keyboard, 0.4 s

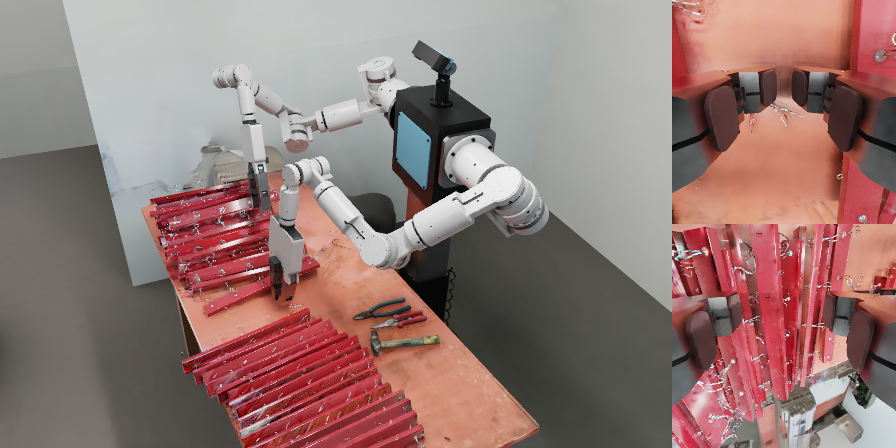R -257 1122 1746, 12 90 -41, 33 -43 -84, 100. L -176 1287 1446, -11 99 -7, -46 1 89, 27. Camera 1298, 0 56 83, 100 0 0

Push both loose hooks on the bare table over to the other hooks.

L> d19 w11 q1 l1 z2
